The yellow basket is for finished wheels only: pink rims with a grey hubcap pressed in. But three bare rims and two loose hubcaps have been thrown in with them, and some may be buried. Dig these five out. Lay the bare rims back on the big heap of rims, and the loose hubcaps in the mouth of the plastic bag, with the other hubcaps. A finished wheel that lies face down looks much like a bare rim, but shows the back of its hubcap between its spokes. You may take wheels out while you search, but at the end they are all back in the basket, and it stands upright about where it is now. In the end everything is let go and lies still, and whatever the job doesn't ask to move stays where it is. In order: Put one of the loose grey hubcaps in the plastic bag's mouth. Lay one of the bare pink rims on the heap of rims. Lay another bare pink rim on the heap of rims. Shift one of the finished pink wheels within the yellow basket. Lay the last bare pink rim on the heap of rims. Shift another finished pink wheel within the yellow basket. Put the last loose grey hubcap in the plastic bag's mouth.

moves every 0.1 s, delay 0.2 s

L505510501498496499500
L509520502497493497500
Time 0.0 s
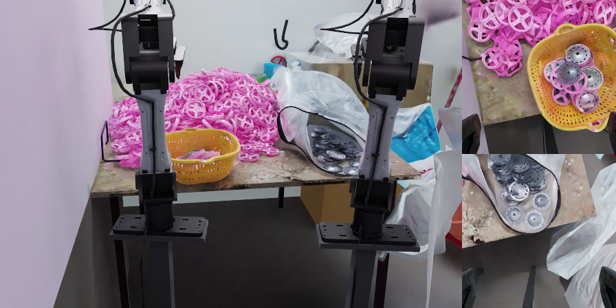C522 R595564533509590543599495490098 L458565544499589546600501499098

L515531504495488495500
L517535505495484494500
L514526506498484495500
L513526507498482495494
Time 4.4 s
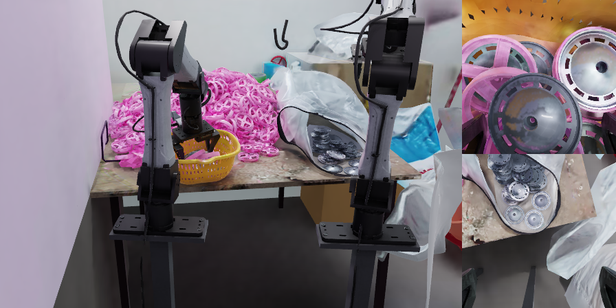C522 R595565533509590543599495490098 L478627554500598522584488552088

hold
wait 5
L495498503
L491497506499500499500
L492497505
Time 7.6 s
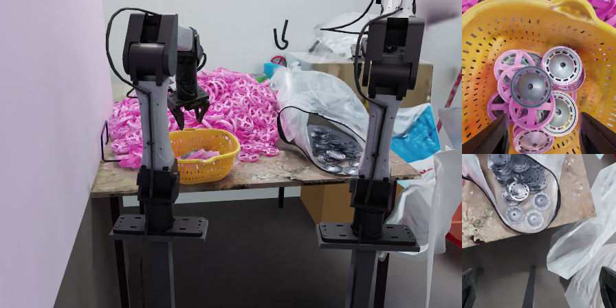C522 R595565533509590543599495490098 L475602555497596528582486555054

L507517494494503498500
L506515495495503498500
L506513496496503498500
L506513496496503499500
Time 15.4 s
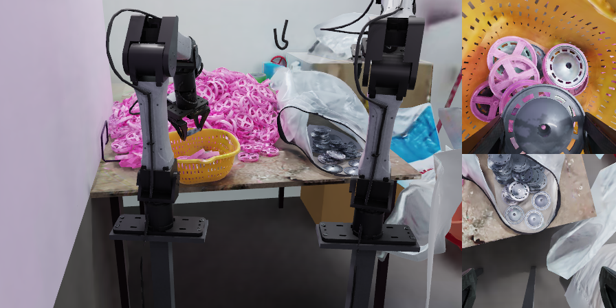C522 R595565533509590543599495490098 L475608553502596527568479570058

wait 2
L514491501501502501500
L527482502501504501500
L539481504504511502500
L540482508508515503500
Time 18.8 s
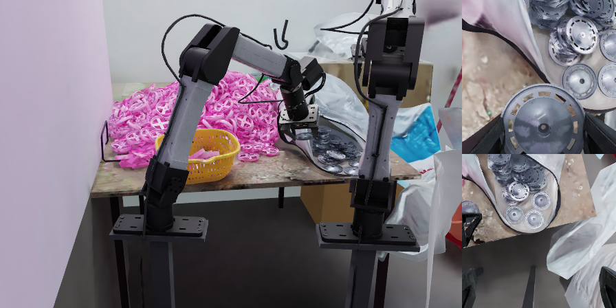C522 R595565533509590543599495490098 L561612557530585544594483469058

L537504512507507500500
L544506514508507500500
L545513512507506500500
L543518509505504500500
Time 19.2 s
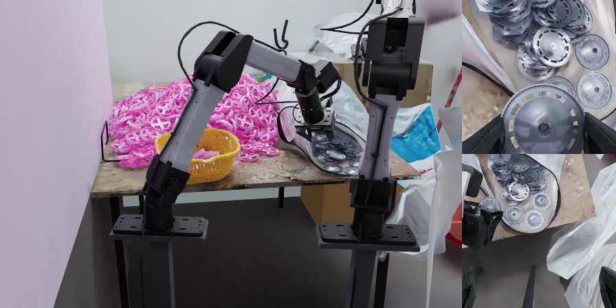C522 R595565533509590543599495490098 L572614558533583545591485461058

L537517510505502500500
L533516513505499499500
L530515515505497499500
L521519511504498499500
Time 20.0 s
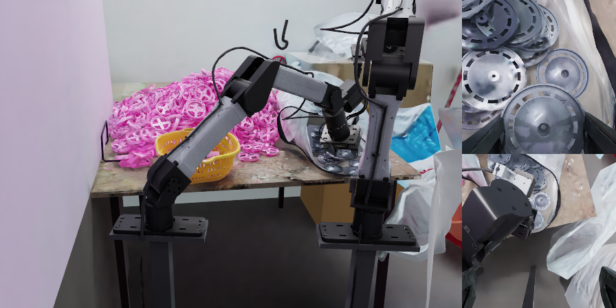C522 R595565533509590543599495490098 L591627560535582546588487455058

L505505505502499499514
L504505504502499499509
L504505504
L504505504
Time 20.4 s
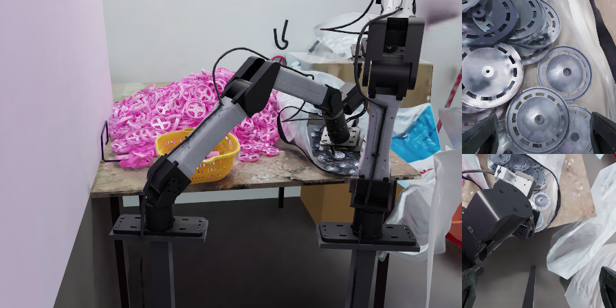C522 R595565533509590543599495490098 L591628560535582546588487455071

L503505504
L500495500
L496484496
L481470493
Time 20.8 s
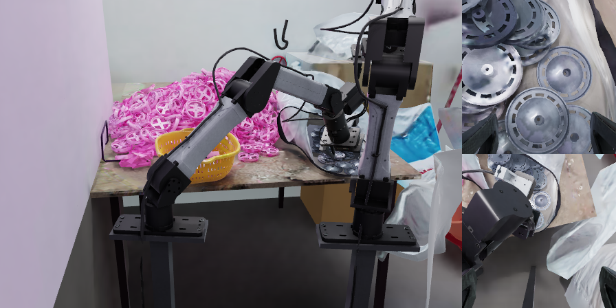C522 R595565533509590543599495490098 L591628560535582546588487455071

L468452492503499498500
L461443496503497496500
L463443500503494494500
L461456505502492495500
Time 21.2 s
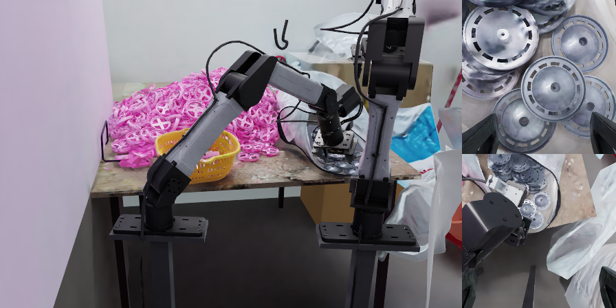C522 R595565533509590543599495490098 L583627555532585543589490455071

L469476505500493497500
L468485503497490498500
L465485501496486498500
L462484499495485498500
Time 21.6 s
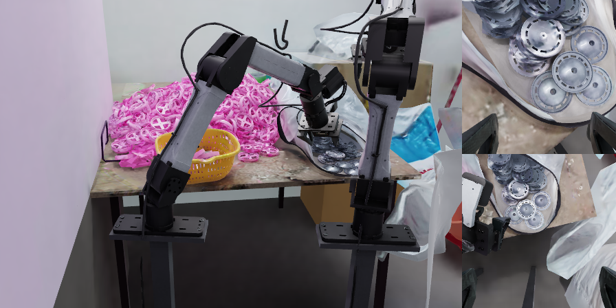C522 R595565533509590543599495490098 L572616555531583546591487460071

L458479500495482498500
L456478500495481498500
L459482500495482499500
L455485499494481500506
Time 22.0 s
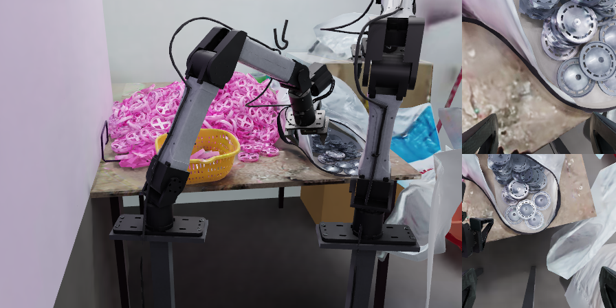C522 R595565533509590543599495490098 L562615554526586544595486471071

L454486498493480500506
L455488498494481500500
L454486497494481500500
L453486496493480500500
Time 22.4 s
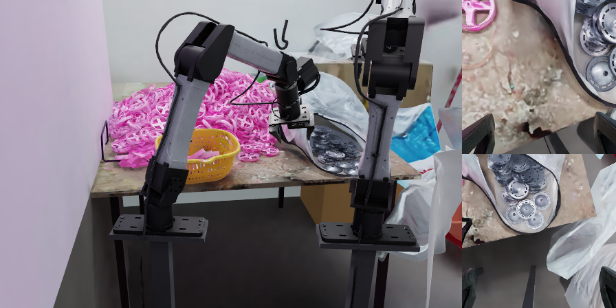C522 R595565533509590543599495490098 L548612554518590541598485491076

L457487496494482500500
L455488495493482500500
L454489493493483501500
L453489492492483501500
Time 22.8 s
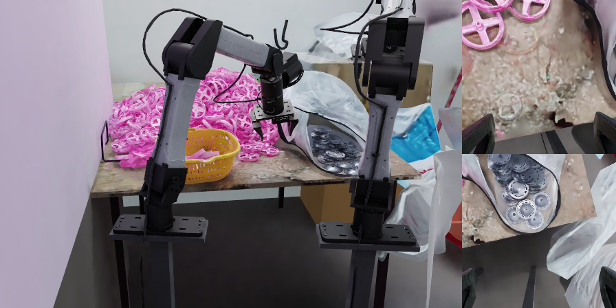C522 R595565533509590543599495490098 L536610554511592538599485508076

L451489491493483500500
L451489490493484500500
L450490490493485500500
L463491492495489500500
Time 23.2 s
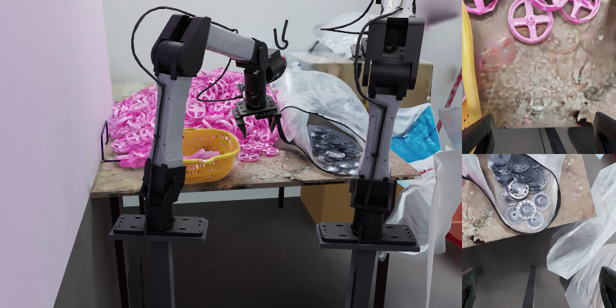C522 R595565533509590543599495490098 L521607553504595532595487527076

L463492491495490501500
L461492490495491501500
L453491490494489501500
L461491492496492500500
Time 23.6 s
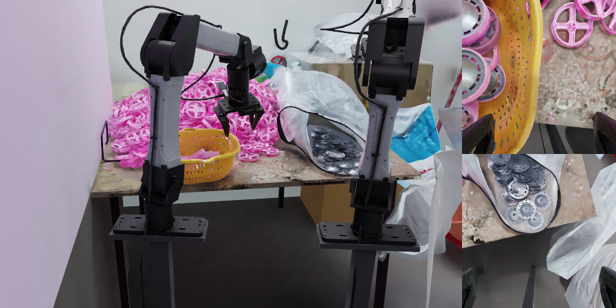C522 R595565533509590543599495490098 L509606552500596527591489539076

L464490490496493500500
L465490488496494500500
L459488488496492501500
L456486488497492501500
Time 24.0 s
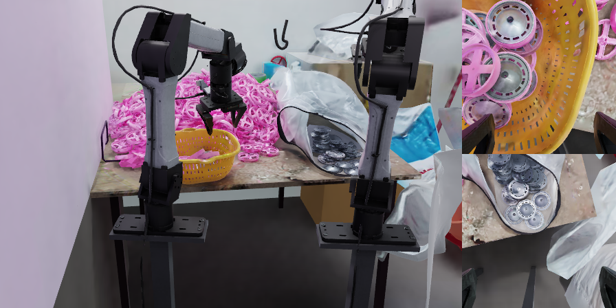C522 R595565533509590543599495490098 L496604551497597523586490550076

L456480490498492500500
L457476493500492500500
L473485495499496500500
L489492497499500500500
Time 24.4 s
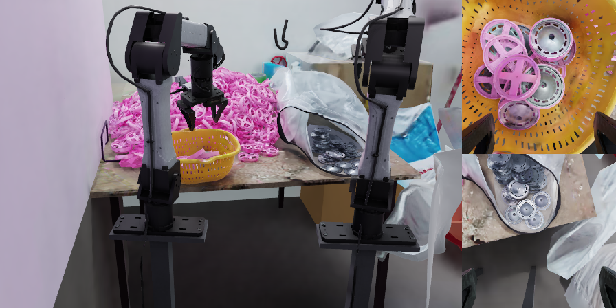C522 R595565533509590543599495490098 L482600550495598521580491560076

L501498497498503500500
L503501498498504501500
L504504499498504501500
L504506499497504501500
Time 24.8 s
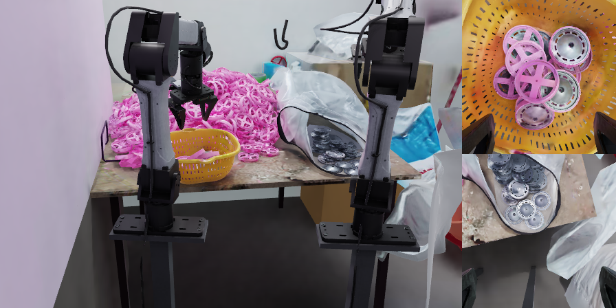C522 R595565533509590543599495490098 L477599549494598519577492563076

L504509498496503501500
L503509498497503501500
L502506498497502501500
L501504499
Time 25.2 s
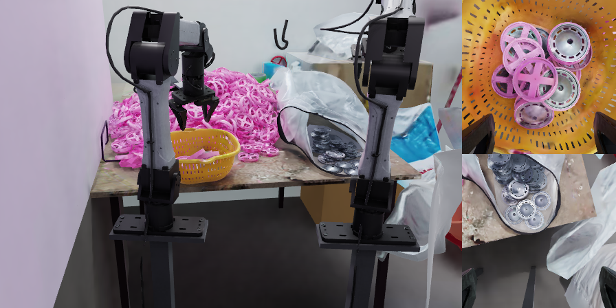C522 R595565533509590543599495490098 L478600549495598518579493562076

L500502501
hold
hold
hold
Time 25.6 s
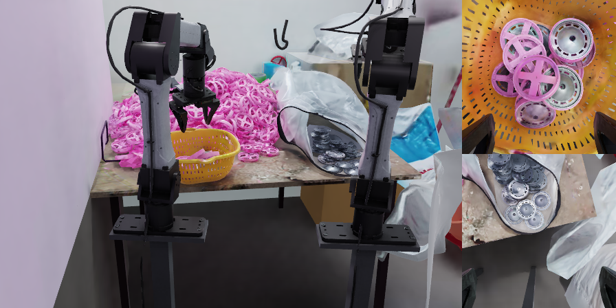C522 R595565533509590543599495490098 L479601548494599516579495561076

hold
hold
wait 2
L500498501
L501498501
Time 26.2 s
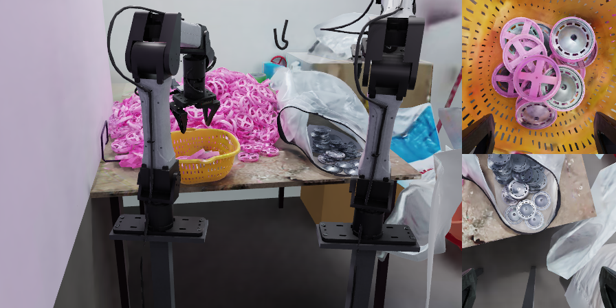C522 R595565533509590543599495490098 L479602548494599515580495560076

L499504501500498497507
L497511501499495493507
L495521500498492489510
L493531498496489486506
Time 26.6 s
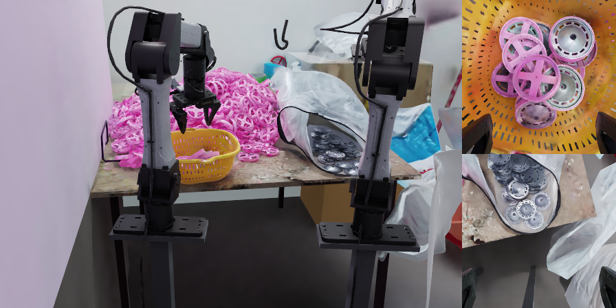C522 R595565533509590543599495490098 L479602548495599515580495560081

L496537499497490487505
L502538503499492489500
L505528505501495492500
L499523508502493496500
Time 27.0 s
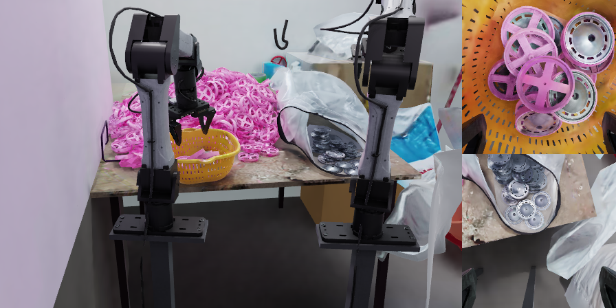C522 R595565533509590543599495490098 L476611547504599510573490567090

L492519509502491499500
L490516507501492500500
L497517503500495500500
L503515501
